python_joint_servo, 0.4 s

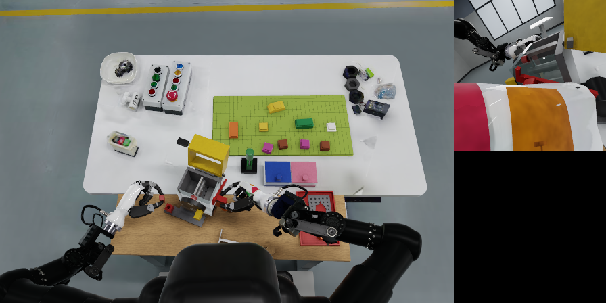R joints 54 -34 15 115 -27 -27 -32, 328 7 167, 0 100 -8, 90 -3 -44, 37, tips -71 109 181, -80 173 201, -69 120 145, -87 120 134, -108 124 127. L joints -25 58 -7 -95 45 34 -40, 338 190 146, 3 -100 -5, 100 3 0, 15, tips -1 144 169, 5 186 182, 17 144 132, 32 153 122, 53 161 116. Camera 19 -29 1207, 41 2 -91, 2 -100 -2
right.servo_j([0.935, -0.590, 0.256, 1.999, -0.477, -0.464, -0.563])
right.gripper.move(0.037)
right.move_thumb(-0.071, 0.109, 0.181)
right.move_index(-0.080, 0.173, 0.201)
right.move_middle(-0.069, 0.120, 0.145)
right.move_ring(-0.087, 0.120, 0.134)
right.move_little(-0.108, 0.124, 0.127)
left.servo_j([-0.440, 1.007, -0.118, -1.662, 0.779, 0.598, -0.700])
left.gripper.move(0.015)
left.move_thumb(-0.001, 0.144, 0.169)
left.move_index(0.005, 0.186, 0.182)
left.move_middle(0.017, 0.144, 0.132)
left.move_ring(0.032, 0.153, 0.122)
left.move_little(0.053, 0.161, 0.116)

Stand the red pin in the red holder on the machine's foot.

right.gripper.move(0.042)
left.servo_j([-0.333, 0.947, -0.199, -1.625, 0.723, 0.543, -0.708])
left.gripper.move(0.000)
